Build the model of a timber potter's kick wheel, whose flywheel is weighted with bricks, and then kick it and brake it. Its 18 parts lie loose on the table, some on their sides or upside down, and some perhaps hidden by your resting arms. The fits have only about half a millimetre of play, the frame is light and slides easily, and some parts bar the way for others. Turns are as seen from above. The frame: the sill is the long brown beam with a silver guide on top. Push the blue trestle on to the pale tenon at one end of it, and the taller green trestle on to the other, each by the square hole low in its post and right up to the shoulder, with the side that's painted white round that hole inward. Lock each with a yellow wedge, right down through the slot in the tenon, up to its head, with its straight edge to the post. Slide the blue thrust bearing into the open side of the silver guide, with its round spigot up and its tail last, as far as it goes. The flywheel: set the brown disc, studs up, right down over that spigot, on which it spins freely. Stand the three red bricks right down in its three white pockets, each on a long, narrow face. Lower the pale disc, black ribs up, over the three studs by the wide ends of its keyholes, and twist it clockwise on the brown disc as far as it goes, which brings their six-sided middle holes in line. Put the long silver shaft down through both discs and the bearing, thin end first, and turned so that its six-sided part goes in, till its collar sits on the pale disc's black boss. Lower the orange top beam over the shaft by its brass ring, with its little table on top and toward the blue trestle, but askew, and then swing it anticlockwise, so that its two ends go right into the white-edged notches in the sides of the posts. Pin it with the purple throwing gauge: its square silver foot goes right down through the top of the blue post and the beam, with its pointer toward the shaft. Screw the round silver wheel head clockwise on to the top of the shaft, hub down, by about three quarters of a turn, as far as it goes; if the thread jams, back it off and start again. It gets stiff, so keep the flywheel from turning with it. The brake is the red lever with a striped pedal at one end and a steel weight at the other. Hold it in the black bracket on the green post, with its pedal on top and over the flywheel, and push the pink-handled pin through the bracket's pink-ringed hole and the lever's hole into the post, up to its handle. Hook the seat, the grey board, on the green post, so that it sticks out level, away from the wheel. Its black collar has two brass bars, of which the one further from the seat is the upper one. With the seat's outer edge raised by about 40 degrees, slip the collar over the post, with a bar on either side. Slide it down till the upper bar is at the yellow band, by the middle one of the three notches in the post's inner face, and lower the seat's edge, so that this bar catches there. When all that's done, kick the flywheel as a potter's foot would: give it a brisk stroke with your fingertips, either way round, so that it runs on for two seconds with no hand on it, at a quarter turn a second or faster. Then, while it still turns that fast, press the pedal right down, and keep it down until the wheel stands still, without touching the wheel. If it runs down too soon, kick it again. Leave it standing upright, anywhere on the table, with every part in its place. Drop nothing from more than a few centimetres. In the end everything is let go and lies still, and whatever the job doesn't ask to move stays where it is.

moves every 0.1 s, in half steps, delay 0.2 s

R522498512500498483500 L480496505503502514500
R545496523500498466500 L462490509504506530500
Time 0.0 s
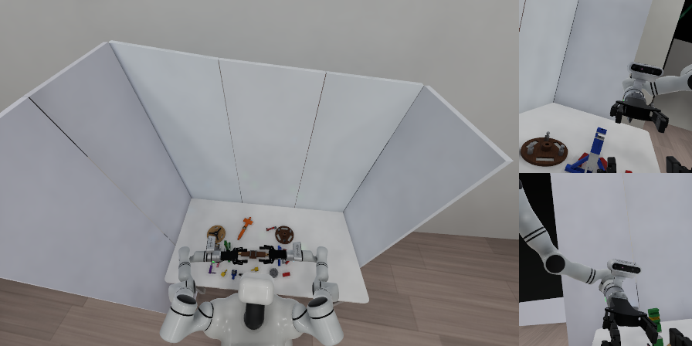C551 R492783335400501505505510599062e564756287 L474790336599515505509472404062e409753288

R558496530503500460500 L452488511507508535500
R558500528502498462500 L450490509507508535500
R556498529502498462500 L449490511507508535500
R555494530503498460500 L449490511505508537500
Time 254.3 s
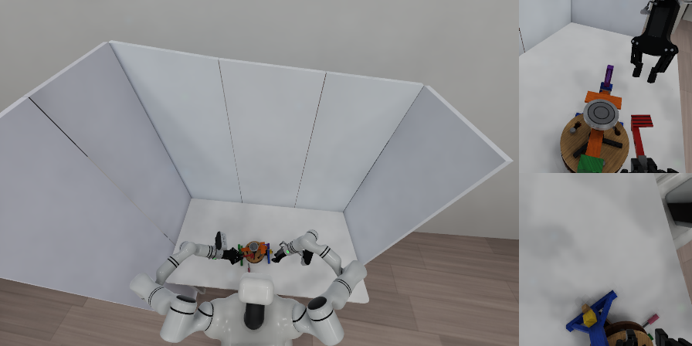C551 R509801333457590502453479414028e584733298 L465798336572569506519489402009e380731286

R434524478511486489500 L471526519516516493493
R437524478511488489500 L474526519511514494493
R437524481511486489500e411556500 L486534520504508496493
R434532478510486487500 L490544524
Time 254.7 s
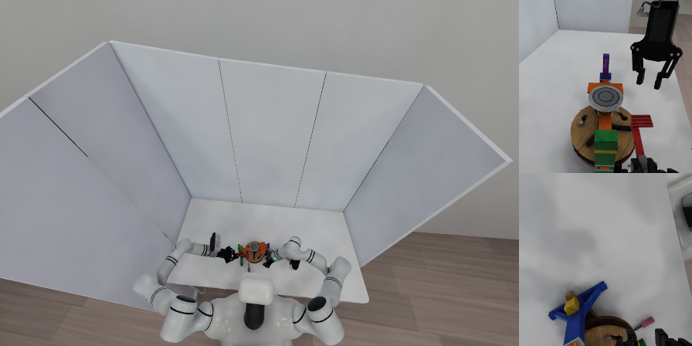C551 R497806330465594507459492409028e572741301 L459803339575566504506499400009e383734286

R435530477509488489500 L491544520501500499493
R462514487516452490500 L498520513
R486502494524416490500 L504502504
R501498504527408490500e508482517 L504496501
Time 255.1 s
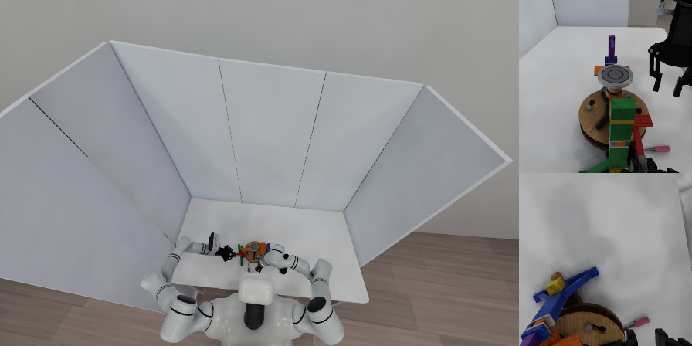C551 R486811325472596509479503402028e559747302 L456811343575566504506500400009e387737290

R501498504527408490500e508484514
R499500501527410490500
R499500501527408490500
R500498503527410490500
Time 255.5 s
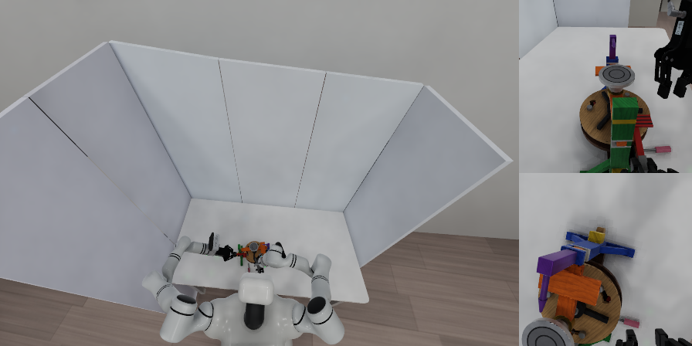C551 R487811326472596510548522415028e560742307 L456811343576565504505500400009e387737290

R501498504528410492500
R500498503527408490500e505478514
R500498503527408490500e501482513
R477518494519444488500
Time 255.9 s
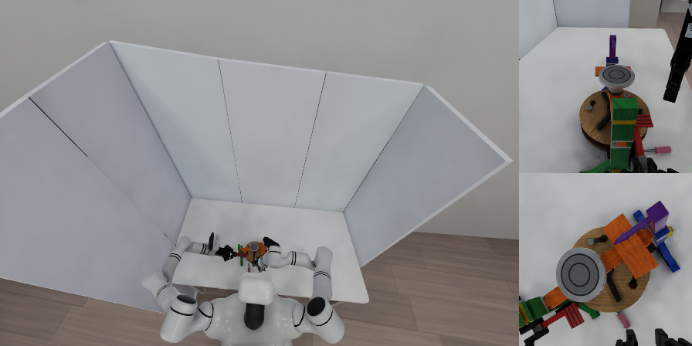C551 R487811326472596510592529473028e560736311 L456811343576565504505500400009e387737290

R462534490511480486500
R454532484509486489500
R469520488504492493500
R480520494503494494500
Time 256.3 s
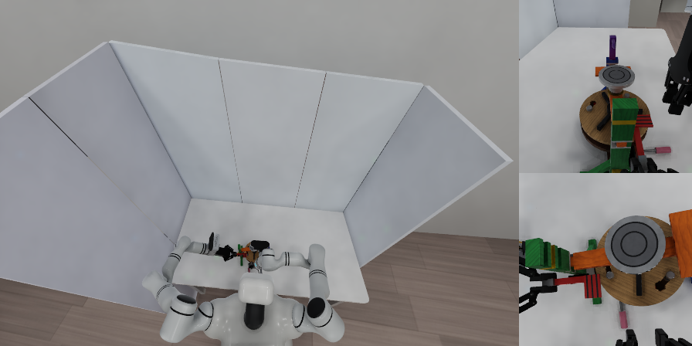C551 R482817325479597513598522501028e553736313 L456811343576565504505500400009e387737290

R486524497503494494500
R485522496501494496500
R485518496503496497500
R487516496503496497500
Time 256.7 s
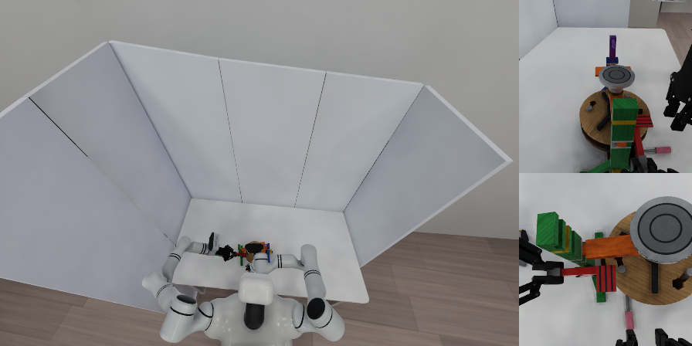C551 R479821324482597514598518504028e547737313 L456811343576565504505500400009e387737290

R489514494
R490512498501496499500e484488507
R492512497e481486510
R492510500500496497500
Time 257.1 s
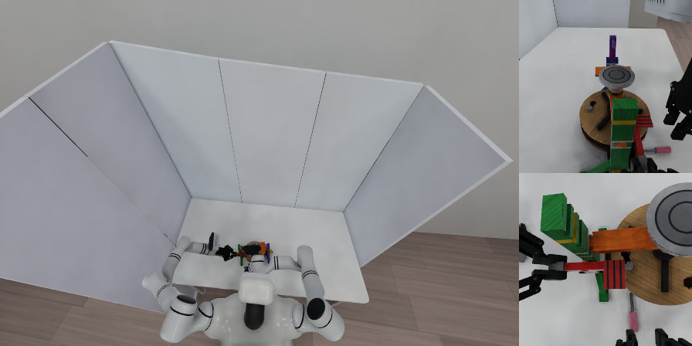C551 R478824324484597515599516507028e543738313 L456811343576565504505500400009e387737290

R496506501
R493502496
R494500494
R497500497
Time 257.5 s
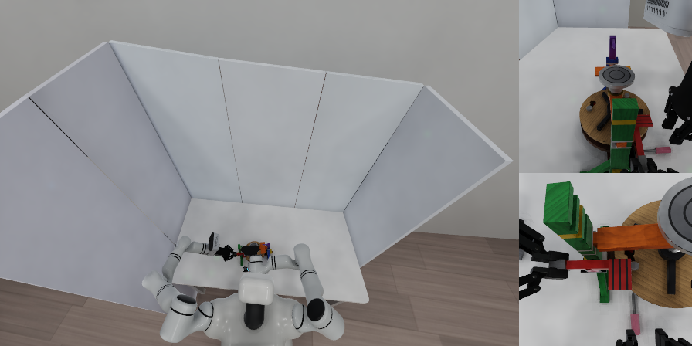C551 R477826324485598515599514508028e541736314 L456811343576565504505500400009e387737290

R497500497
R497500497
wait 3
R496516501 L501504504
R494530506 L501506507
R496532504 L501504507
R496524501500500500500 L500502506499498499492
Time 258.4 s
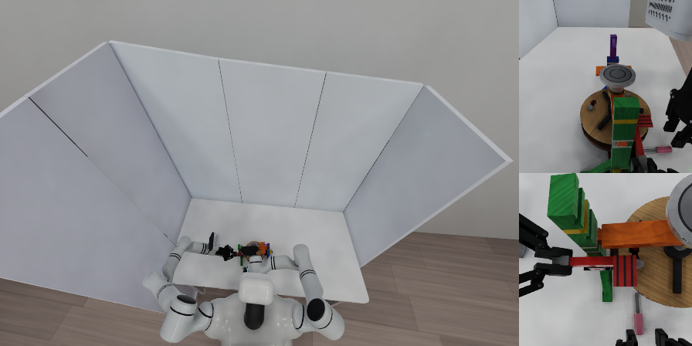C551 R476829325485598515599514509028e540737313 L456811344576565504505500400009e388737291

R497520500 L500504503
R499518501e493492504 L500504500
R500516503e493490507 L500504500
R499512504 L500504500
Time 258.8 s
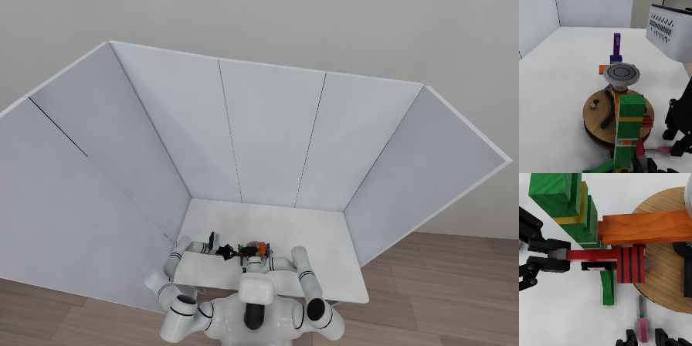C551 R475833324485598515599514509028e538738312 L456812345576565505506500400009e389738292

R501512507 L501504499
R499510501500500500488 L501506501
R500506500500500500488 L500510500
R501504499500500500476e497492506 L500506500
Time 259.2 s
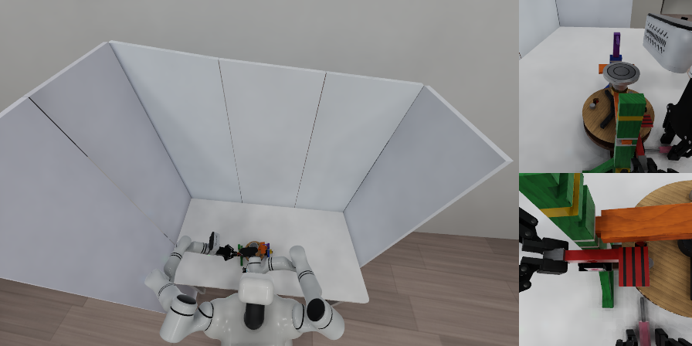C551 R474835326485598515599514509024e537737313 L456813345576565505506500400009e389738292

R503504500501500499482e497490506
R503500503501500499489
R503500503500500500489
R503500503500500500489
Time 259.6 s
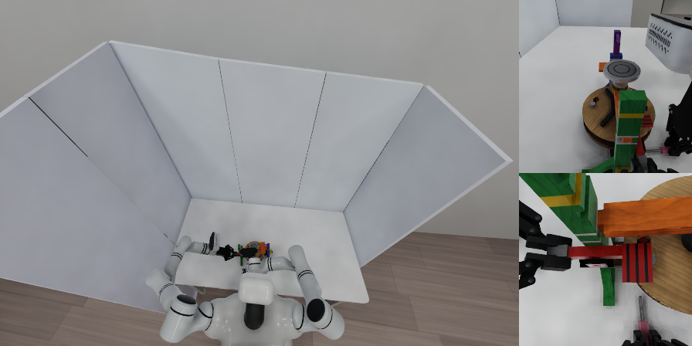C551 R474836325485598515599514510011e537737313 L457814345576565504506500400009e389738292

R503500503
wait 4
R499472493 L500504500
R497442486 L500508500
R496450493 L500506500
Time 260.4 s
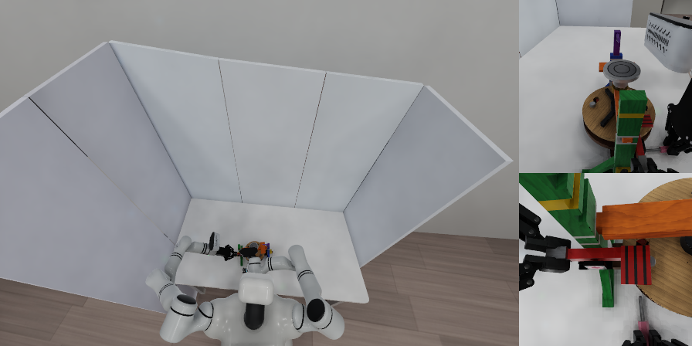C551 R475835325485598515599514509011e537736313 L457814345576565505506500400009e390739292

R487456504501502501490 L500506500
R477452508500504500490 L500506500
R472452508499504501490 L501506499
R483468505
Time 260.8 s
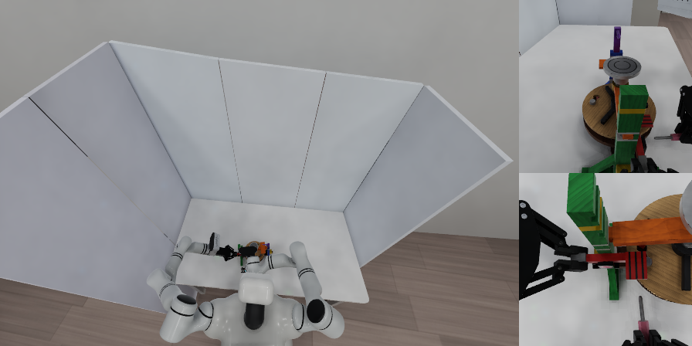C551 R472823324484598515599515508011e536731316 L456815345576565505506500400009e390739292

R483480508e480474508
R483484514501502499490e474472508
R481486515
R484488510499502499490
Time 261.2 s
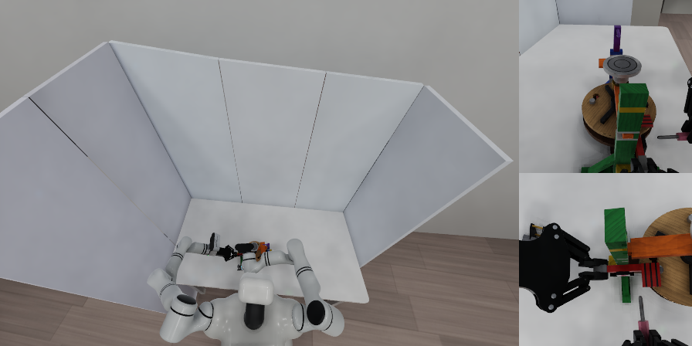C551 R468818326484598515599515505011e532727318 L457816345576565505506500400009e391739292

R484492504
R486492503
R489494503501500499490
R487494504e480478503
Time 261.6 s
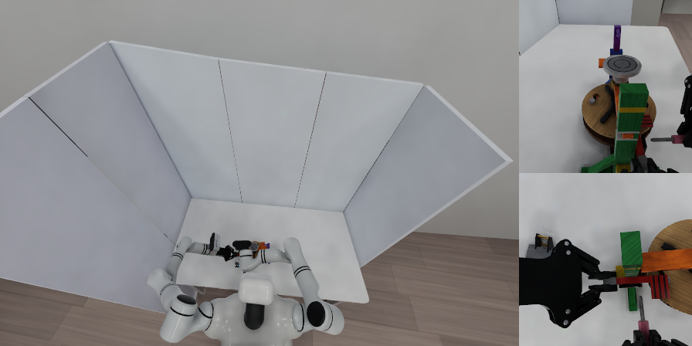C551 R465816328485598515599514504011e529724318 L457816345576565505506500400009e391739292

R487494504499500499490e482476504
R491494506
R497496503
hold
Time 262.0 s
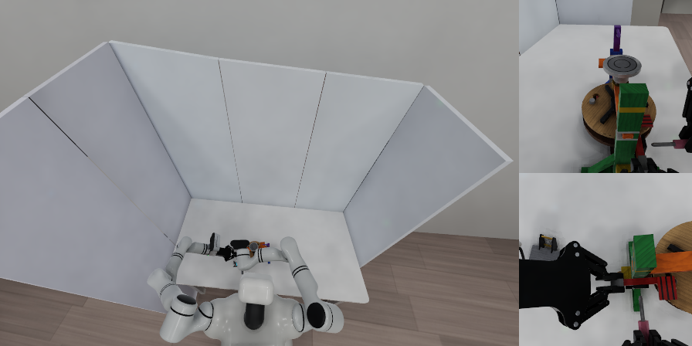C551 R464815329486598515599513503011e526722318 L457816345576565505506500400009e391739292

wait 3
R499498504501502501490 L497500500
R498498507
R498500513
R498500516
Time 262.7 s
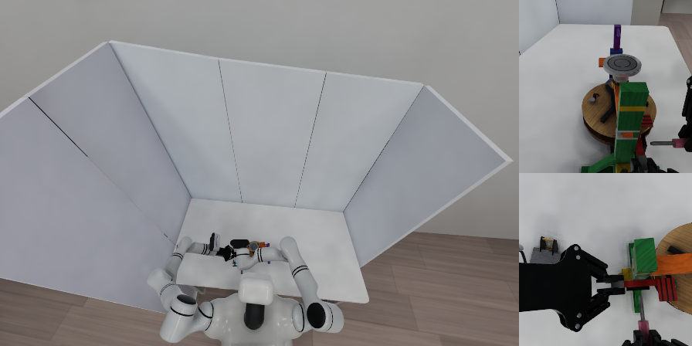C551 R463815329486598515599514502011e526721318 L456816345576565505506500400009e391739292

R498500510
R498500510e494484503
R498500513e493482504
R498498513
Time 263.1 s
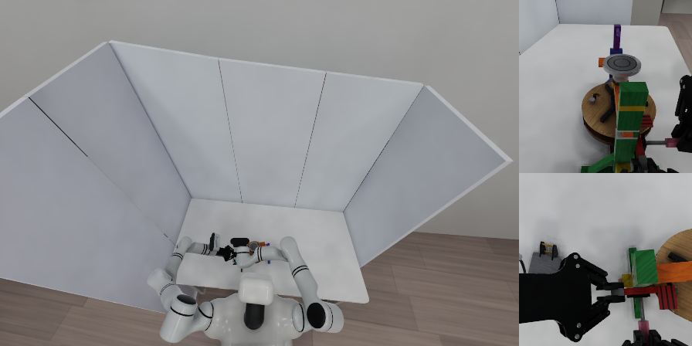C551 R463815331486598515599514502011e526721319 L456816345576565505506500400009e391739292

R500500506
R499500504
R499500504
hold
